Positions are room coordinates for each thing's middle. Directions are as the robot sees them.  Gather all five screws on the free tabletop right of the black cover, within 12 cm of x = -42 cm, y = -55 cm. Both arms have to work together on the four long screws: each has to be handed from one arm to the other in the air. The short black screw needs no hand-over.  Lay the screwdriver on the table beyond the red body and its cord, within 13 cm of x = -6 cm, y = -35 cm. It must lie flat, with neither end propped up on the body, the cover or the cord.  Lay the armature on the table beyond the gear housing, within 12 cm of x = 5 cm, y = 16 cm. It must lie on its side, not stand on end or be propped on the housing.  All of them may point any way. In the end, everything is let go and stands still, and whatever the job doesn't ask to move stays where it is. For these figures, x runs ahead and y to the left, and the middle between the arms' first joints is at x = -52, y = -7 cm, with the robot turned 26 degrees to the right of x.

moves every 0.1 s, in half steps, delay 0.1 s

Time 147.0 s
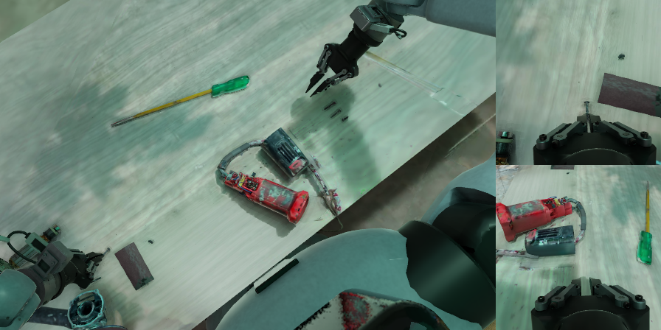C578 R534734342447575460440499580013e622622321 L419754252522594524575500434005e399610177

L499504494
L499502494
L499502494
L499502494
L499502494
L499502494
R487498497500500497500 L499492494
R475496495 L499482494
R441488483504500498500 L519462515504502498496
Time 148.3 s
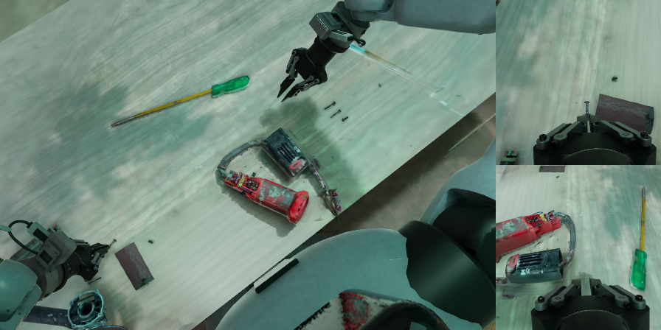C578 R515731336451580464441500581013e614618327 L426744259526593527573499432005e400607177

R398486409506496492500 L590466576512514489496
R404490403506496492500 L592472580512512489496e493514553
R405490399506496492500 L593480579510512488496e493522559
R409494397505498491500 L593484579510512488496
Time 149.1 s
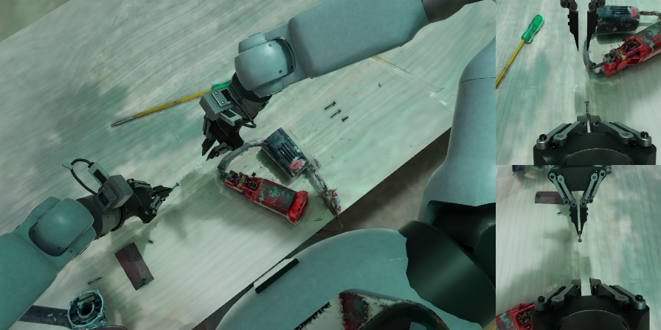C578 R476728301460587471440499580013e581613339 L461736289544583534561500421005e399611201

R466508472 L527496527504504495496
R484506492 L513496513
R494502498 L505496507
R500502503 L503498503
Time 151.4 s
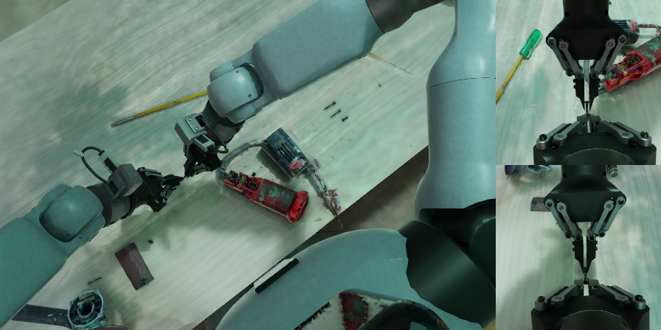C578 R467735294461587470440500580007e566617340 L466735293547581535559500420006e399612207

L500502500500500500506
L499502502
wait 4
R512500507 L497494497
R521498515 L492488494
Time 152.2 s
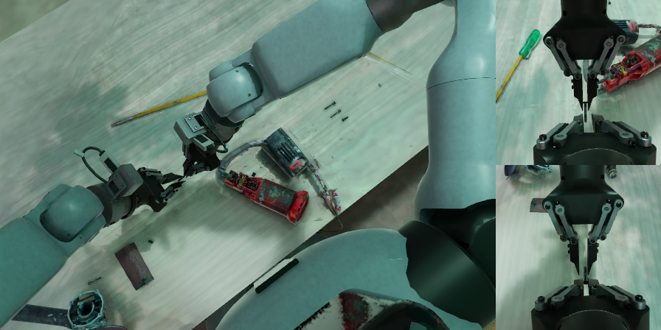C578 R467735294461587470440500580007e567617340 L466735293547581535559500420013e399612206

R543496543 L478484479496502502500
R557494562500500503493 L465486467495504503500
R572498589498502506493 L447494454491506505500
R577502602496502505493 L439502442485510506500
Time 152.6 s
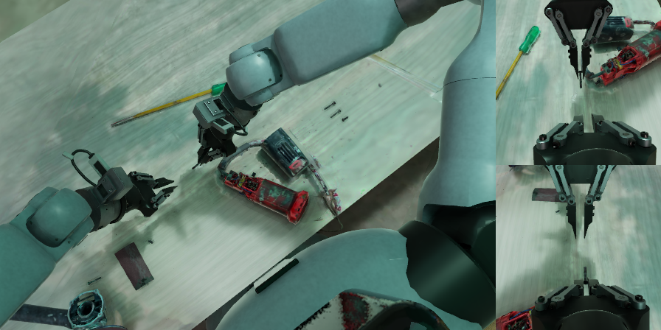C578 R476734303460586469439500579007e576615339 L461733288547583531557498418013e399610202

R581506613496504505493 L426504439486510507500
R579502611496502505493 L421506438486508507500e500488462
R586506609496504505493 L422508434484508507500
R589506606498504506493 L424506435484510507500
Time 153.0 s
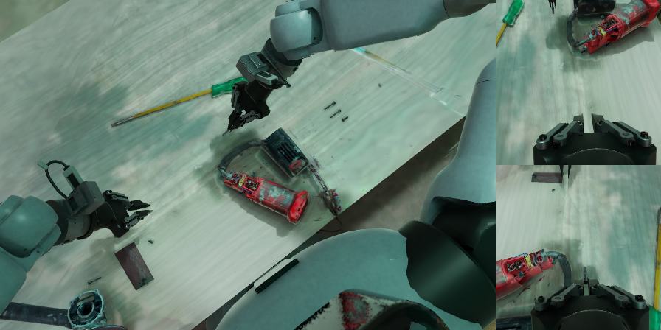C578 R494735326456583466439500579007e594616336 L446734273545588516550490414013e399606195

R602510593498504506493 L423506437485510509500
R607510584498502506493 L422508434485508509500
R619514563496502505493 L425506434484508507500
R624518550496504505493 L422506434482508509500
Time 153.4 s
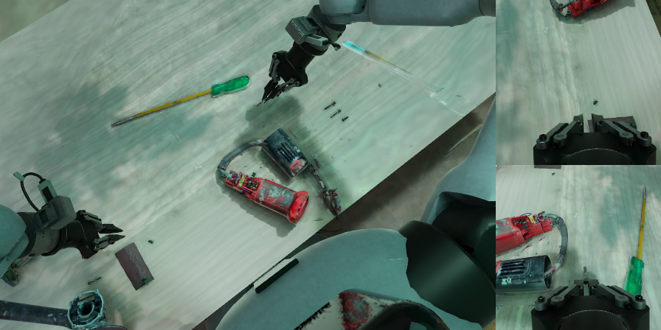C578 R512736340452580464439499579007e606618331 L433736261542591504545483412013e400604192

R631524532493504505493 L421506435484508510500e500500482
R632526522495502506493 L425506434485508509500e500502482
R615542514e543528473 L431510436486506507500
R595554510496502502493 L433512437485506509500
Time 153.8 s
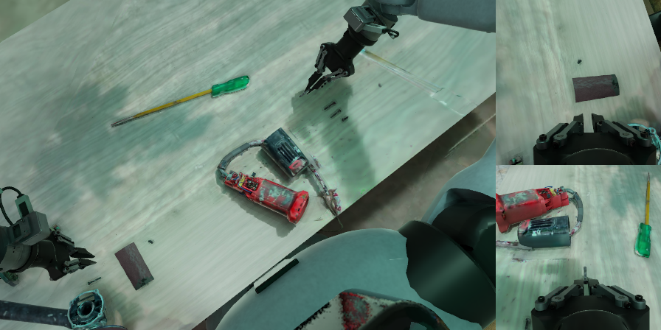C578 R537741345449577461439499579007e617622325 L418737247536593491540476412013e400603190

R557548506 L454526452488504505500
R535544508497502500493 L477538468492502504500
R510532503 L496536479
R509528502 L503526487
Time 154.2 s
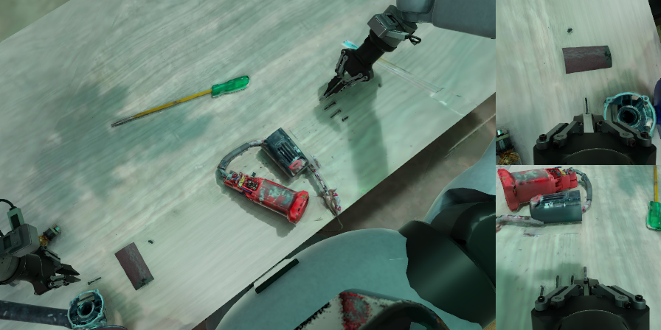C578 R547750346447575460440500580007e617626326 L411743238533593483539471413013e400604191

R504516501500500500514e501512498 L501512496
R503506500500500500506e507510495 L500504497
hold
hold
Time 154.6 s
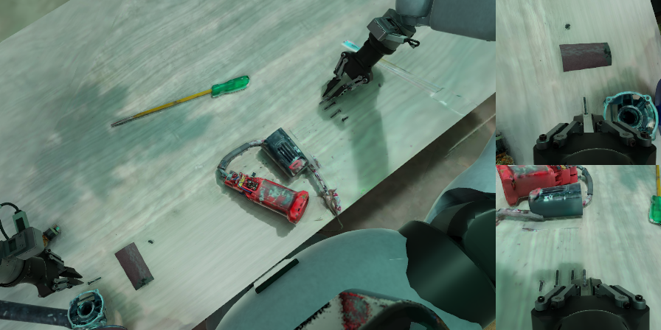C578 R547752346447575460439500580014e616628326 L411745238533593483539470413013e399605192

hold
hold
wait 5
R500492500 L503512500
R500482500 L507526498
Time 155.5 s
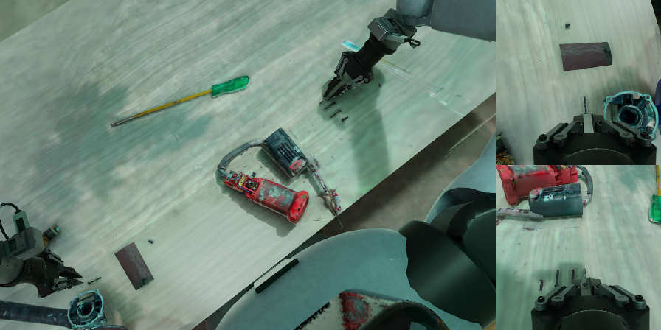C578 R548752346447575460440500580013e617628325 L411745238532593483539471413013e399606192

R487462503 L512534492
R476446501 L513536490
R447438498 L509526495
R427438495 L505516497
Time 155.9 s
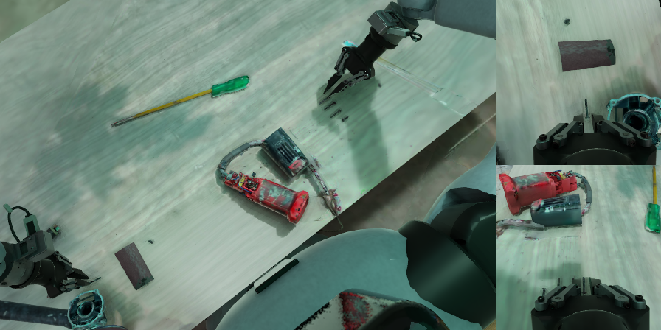C578 R546745346448575460440501580013e620626323 L413751237533593483539471413013e399608194

R425448493 L500510500
R434458492 L500510500
R455472495 L500506500500500500487
R468480497 L500504500500500500488
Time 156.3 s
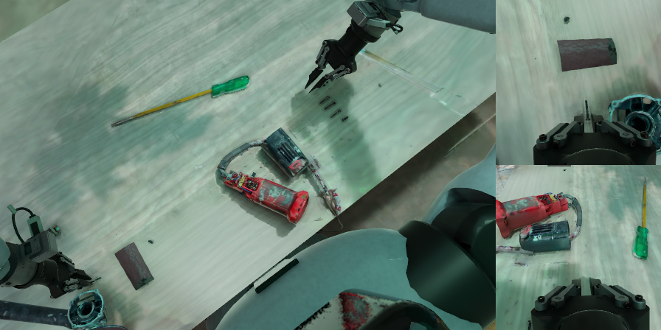C578 R532735345447575460440500580013e619623324 L413753237532593483539471413006e399609195

R486490499 L500502497500500500494
R491494498e504504498 L500502497500500500494
R494498501 L500502497500500500494
hold
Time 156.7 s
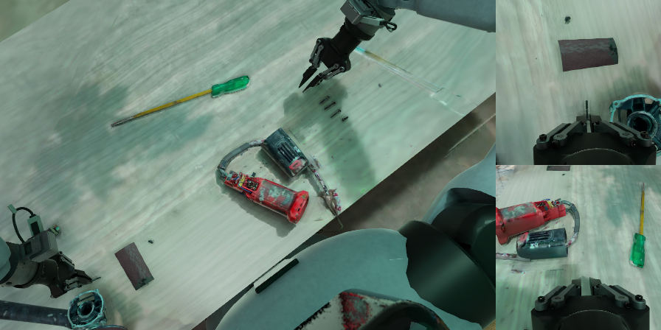C578 R530734345447575460440500580013e619623324 L413753237532593483539471413006e399610195

hold
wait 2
R487496497 L501488498
R475492493501500498500 L503472500
R444486477504500495500 L527456527507496495494
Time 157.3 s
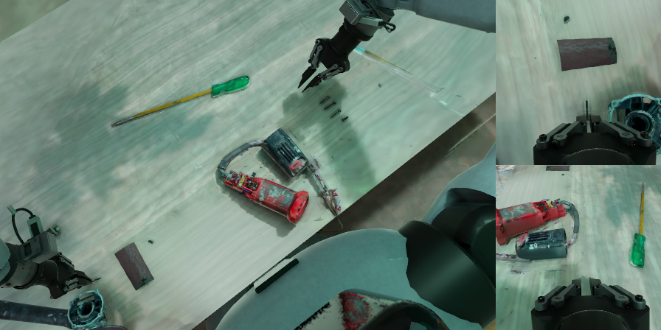C578 R529734344447575460440500580013e619623324 L414752237532593483539471413006e399609194

R420482465507500495500 L550448556514494493494
R399478441507496495500 L574452581519492492494
R395480427506496492500 L586456596523490491494
R396482410506496492500 L595462596522490489494
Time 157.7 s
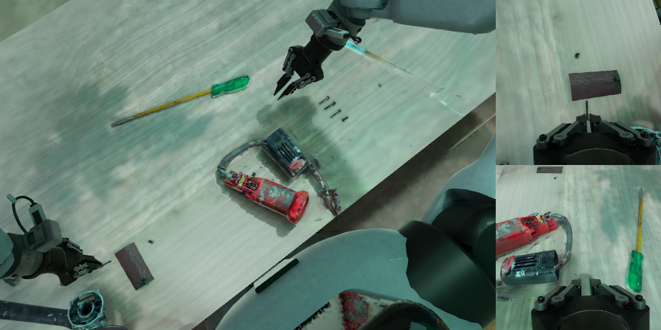C578 R513731337451579464441500581013e614621327 L424744248537593494543478412006e399606191

R399484402506496492500 L594466597522488489494
R407488396504496493500 L596474597522488489494e494524508
R407486396505496494500 L596480594522490489494e493532515
R410492395506498492500 L601484595522488489494
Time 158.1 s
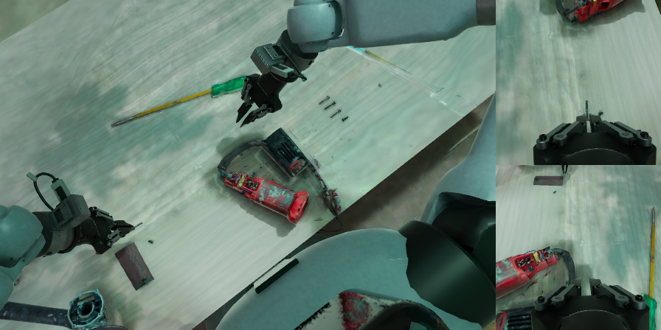C578 R491728318456584469441499581013e598617334 L444738271543589515551490414006e399610193

R410494393505496491500 L599488594522488489494
R418500407502496494500 L592488583519490490494
R424506425 L580490573515490491494
R450508451 L556492551509494495494
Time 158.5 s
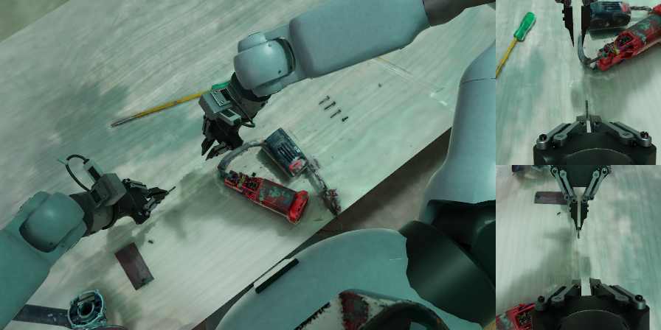C578 R475728301460587471440500580013e582617339 L459736288546584530558498418006e398615199

R466506469 L540494530507498495494
R485504490e470490502 L519496515
R494502495e483486499 L510496503
L504496501
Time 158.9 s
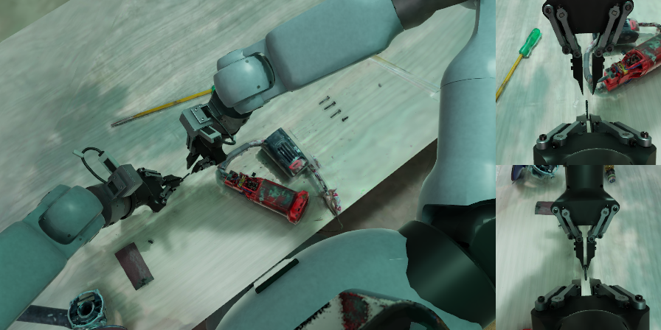C578 R469729296460587470440500580013e574617340 L465736293547581534559500420006e398617203

L504496501
L503496503
L503496503
L503496503
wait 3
R497514497
R491526495
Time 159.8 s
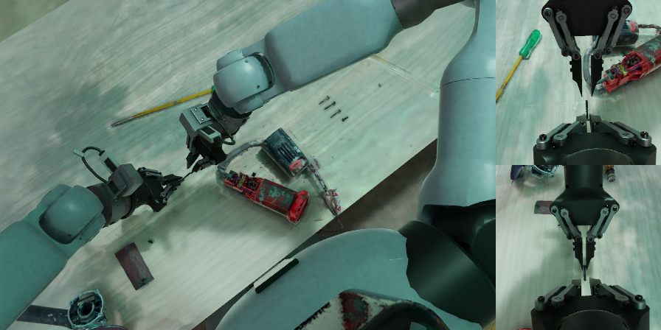C578 R469729296460587470440500580013e573617340 L466735293547581535559500419006e398617203

R492532491
R491528492e467500502
R495518496501500498486e477494499
R502506501501500498486
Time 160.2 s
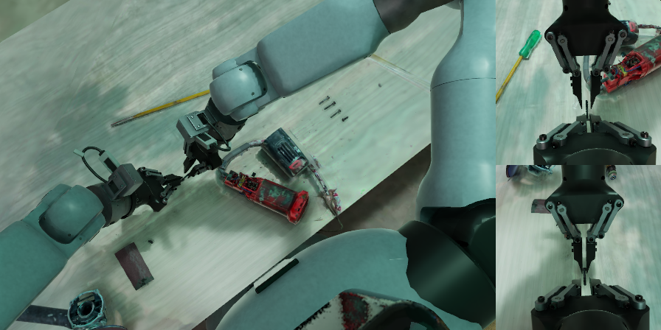C578 R467735294460587470440500580006e568618341 L466735293547581535559500419006e398617203

R500500503500500500494
hold
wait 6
L500502500499500502514
L500502500499500502507
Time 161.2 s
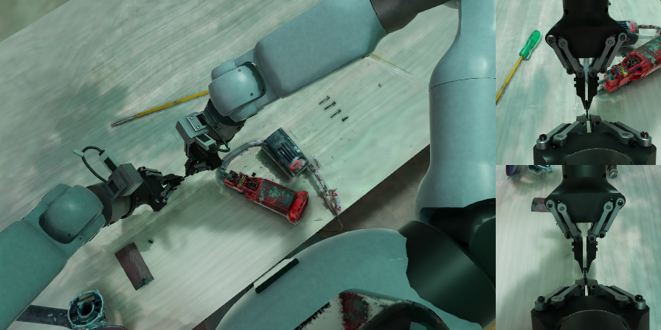C578 R467735295460587470440500580004e568618341 L466735294547581535559500419007e398617203

L498500499500498500505
L498500499
hold
hold
